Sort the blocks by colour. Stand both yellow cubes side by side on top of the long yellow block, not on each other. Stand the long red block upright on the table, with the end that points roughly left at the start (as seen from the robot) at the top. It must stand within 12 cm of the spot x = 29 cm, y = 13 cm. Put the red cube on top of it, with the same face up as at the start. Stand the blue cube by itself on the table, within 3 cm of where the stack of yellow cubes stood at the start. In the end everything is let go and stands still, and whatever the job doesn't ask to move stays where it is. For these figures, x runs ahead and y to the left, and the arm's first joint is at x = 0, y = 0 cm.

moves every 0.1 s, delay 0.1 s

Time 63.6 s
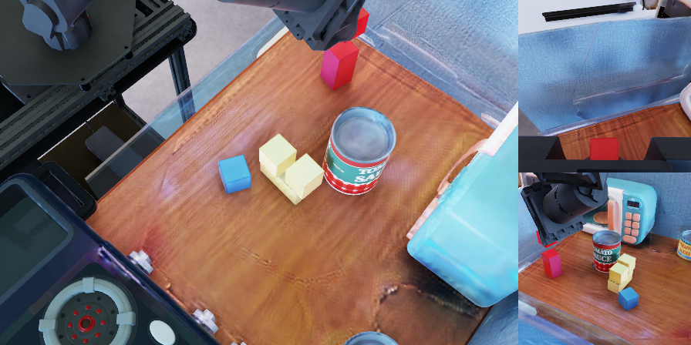C563 R521613354570557544551504414027

hold
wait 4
R499507501
R499514501
R499519500
R498524501
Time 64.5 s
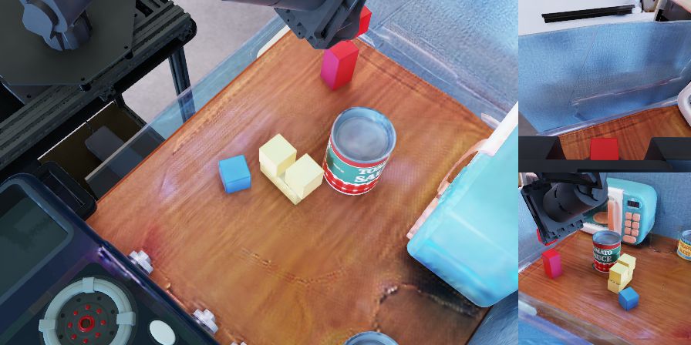C563 R522613354571556543551502414027

R497525502
R498524501
R498521501
R497518501501500503490
R497516502502500503490
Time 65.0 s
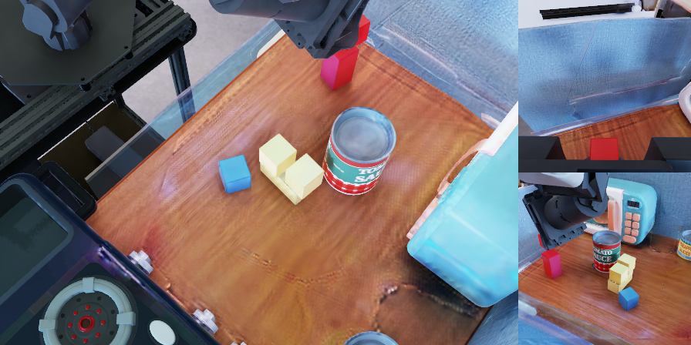C563 R522616354571556543551501414027

R496516502502500503490
R495516502502500503490
R495517503502500504490
R495515503502500504490
R497508502
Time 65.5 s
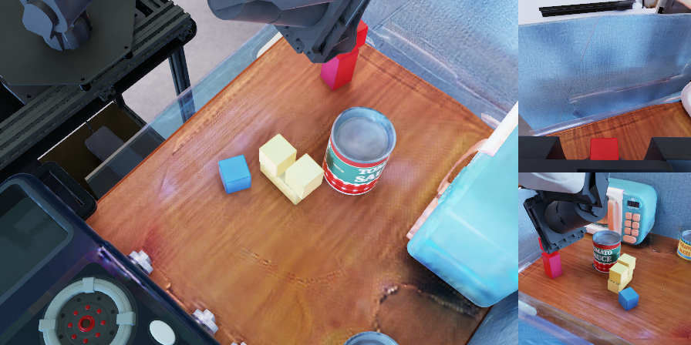C563 R521619354570557543551503414027

R499502500
hold
hold
R500499500500500500519
R500499500500500500519
R500499500500500500519
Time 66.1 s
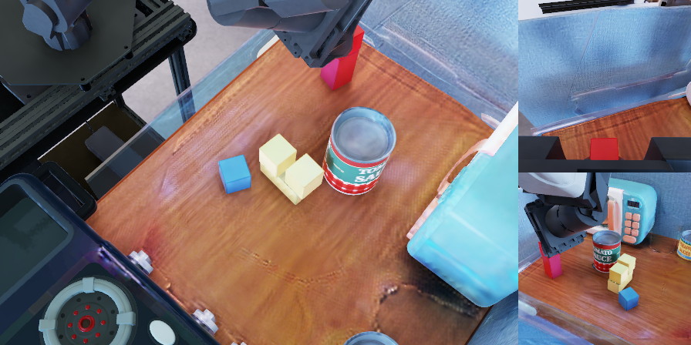C563 R521620354570557544551504414043

hold
hold
hold
hold
hold
R492485497500500500518
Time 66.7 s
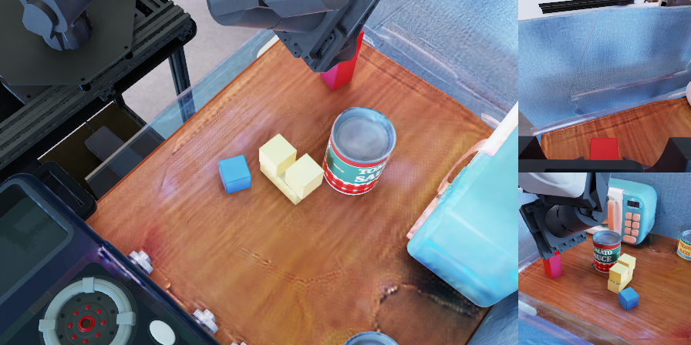C563 R521620354570557544551504414048

R483471494500500500518
R475445490500500500510
R473423489
R477435493500497498500
R478461498502496501500
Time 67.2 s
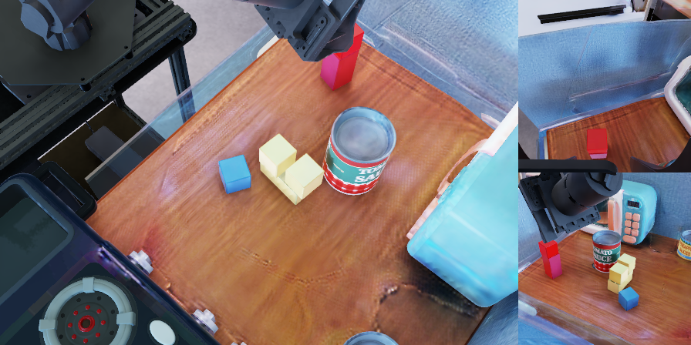C563 R517600347574556538547498412061

R480493507504495505500
R484505509505496506500
R492503508504496503500
R496499505502497501500
R498498503
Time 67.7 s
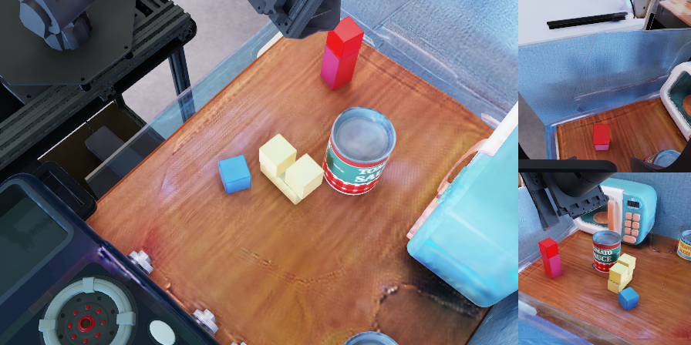C563 R512598348570558541549503413061

R499498503
R500497502
R501497501
R502497500
R501498499
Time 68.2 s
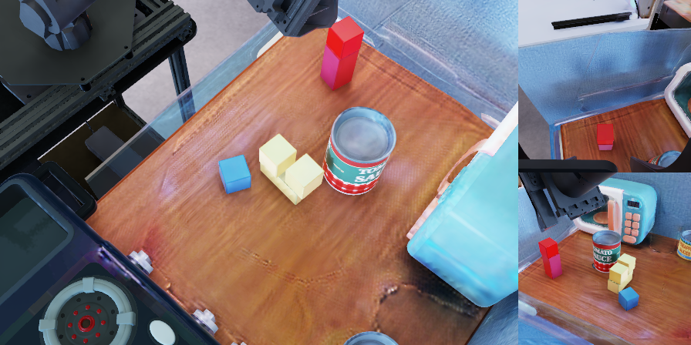C563 R511598349569557543551504414061

hold
hold
hold
hold
hold
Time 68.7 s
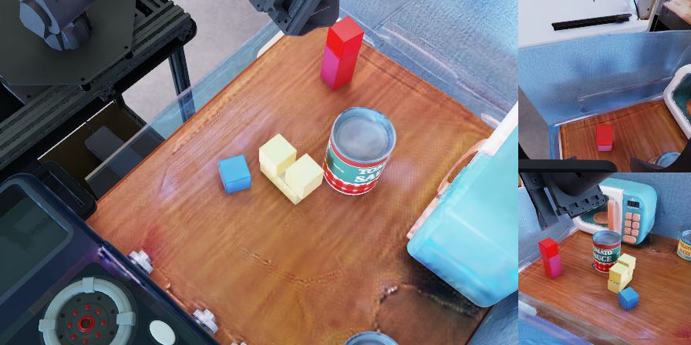C563 R511598349570557543551503414061

hold
hold
hold
hold
hold
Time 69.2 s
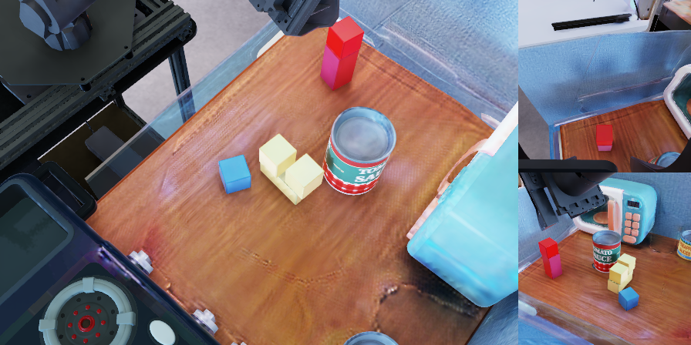C563 R511598349570557543551503414061

hold
hold
hold
hold
hold
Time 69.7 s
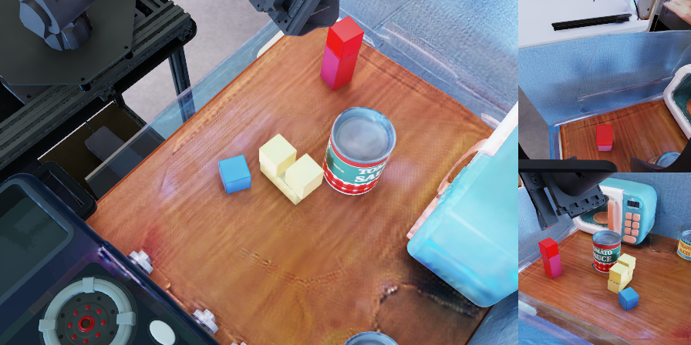C563 R511598349570557543551503414061

done
